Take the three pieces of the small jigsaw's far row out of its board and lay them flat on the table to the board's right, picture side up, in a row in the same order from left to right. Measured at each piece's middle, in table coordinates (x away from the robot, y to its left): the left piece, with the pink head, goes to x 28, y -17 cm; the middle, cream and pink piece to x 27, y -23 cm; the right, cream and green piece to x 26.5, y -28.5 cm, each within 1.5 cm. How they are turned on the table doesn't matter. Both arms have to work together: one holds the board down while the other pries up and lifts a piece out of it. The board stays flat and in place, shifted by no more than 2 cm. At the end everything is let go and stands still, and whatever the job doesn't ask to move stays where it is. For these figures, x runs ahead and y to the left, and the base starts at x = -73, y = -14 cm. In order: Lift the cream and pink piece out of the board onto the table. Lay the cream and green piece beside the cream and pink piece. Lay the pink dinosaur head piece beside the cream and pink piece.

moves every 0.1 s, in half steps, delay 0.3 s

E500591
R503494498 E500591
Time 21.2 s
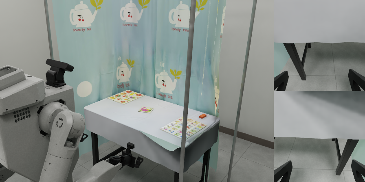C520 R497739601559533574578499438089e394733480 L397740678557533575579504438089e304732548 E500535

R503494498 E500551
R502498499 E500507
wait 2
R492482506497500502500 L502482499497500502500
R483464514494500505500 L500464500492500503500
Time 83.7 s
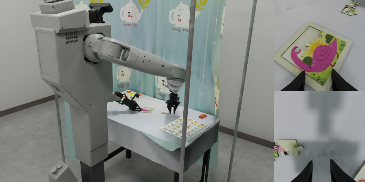C520 R566716714499600504590503457026e553613616 L505717738580556518521502402039e357659708 E500551

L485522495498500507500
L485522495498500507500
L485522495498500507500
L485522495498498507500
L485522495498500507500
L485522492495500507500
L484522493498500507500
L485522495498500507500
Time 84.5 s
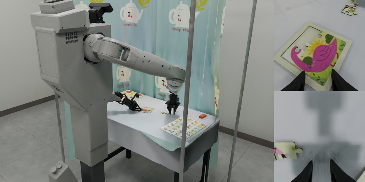C520 R566718714499600504590503457026e553613617 L505717738580556518521502402039e357659708 E500551

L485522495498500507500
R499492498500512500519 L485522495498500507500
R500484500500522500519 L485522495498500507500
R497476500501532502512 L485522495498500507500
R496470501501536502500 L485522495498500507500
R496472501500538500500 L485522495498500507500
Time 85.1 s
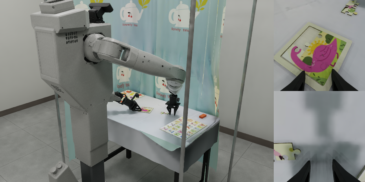C520 R566718714500600503588501452038e552614617 L505717738580556518521502402039e357659708 E500551

R494474502500538500500 L485522495498500507500
R484480509500536500500 L485522495498500507500
R481482511500536500500 L485522495498500507500
R479490513504534499500e474530491 L485522495498500507500
R479502503500524503500 L485522495498500507500
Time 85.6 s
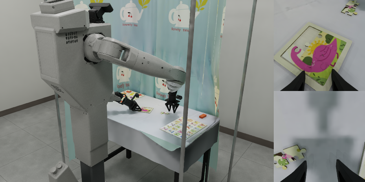C520 R565712716502600504568501427044e552615615 L505717738580556518521502402039e357659708 E500551

R472508498498522504500 L485522495497498508500
R481492506496516501500 L484520493497498508500
R483486511500522500500 L484520493497500508500
R491480511497518500500 L482522491498500510500
R482482513497524503500 L482520494496500511500
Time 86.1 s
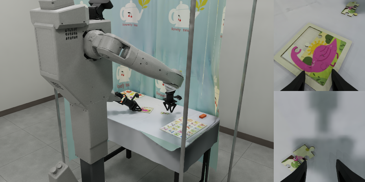C520 R560712717503600505548503413044e547618615 L505717738581555519521502402039e359654706 E500551

R476492512501530502500 L481520493496500511500
R477494507497524503500 L482522491495500510500
R474492506494524502500 L482522491498498510500e525450474
R476486515497532503500 L481522490498498510500e526450472
R473484521498538501500 L477522491496498511500
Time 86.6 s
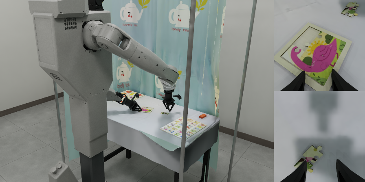C520 R559711720505600505529503404044e539613620 L505717738581555518521501402039e364644704 E500551

R466492516496538501500 L477522488495500510500
R465494514496538501500 L477522488495500510500
R463496515497538503500 L477522488496500511500
R469496516498536504500 L477522488496500511500
R478496511500522503500 L478522490498500510500
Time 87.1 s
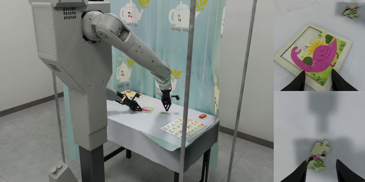C520 R555712724507600503501503400044e528609628 L506717738581555519521501402039e371634700 E500551

R484502506498518501500 L477522488497500508500
R490508503498520501500 L478524490497500508500
R493512501498524501500 L478524490497500508500
R493508501498518501500 L478524490497500508500
R490508503500516500500 L478524490497500508500
